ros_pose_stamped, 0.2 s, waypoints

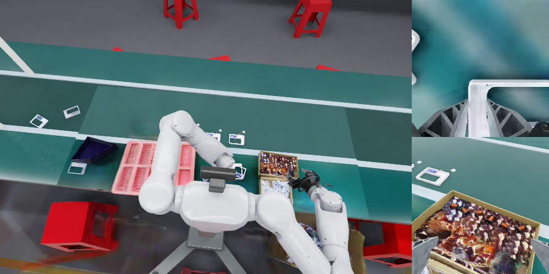R 254 -410 179, 75 28 -59, 36 -93 1, 82. L 248 -27 15, 0 0 -100, -70 72 0, 15. Camera -152 30 1266, 46 3 -89, 10 -99 2
right_pose: {position: {x: 0.2540, y: -0.4100, z: 0.1789}, orientation: {x: -0.877, y: -0.168, z: -0.444, w: 0.077}}
right_gripper: {position: 0.0818}
left_pose: {position: {x: 0.2477, y: -0.0274, z: 0.0151}, orientation: {x: 0.377, y: -0.926, z: 0.001, w: 0.000}}
left_gripper: {position: 0.0154}

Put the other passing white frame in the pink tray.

left_pose: {position: {x: 0.2493, y: -0.0264, z: 0.0210}, orientation: {x: 0.378, y: -0.926, z: 0.001, w: 0.000}}
left_gripper: {position: 0.0000}
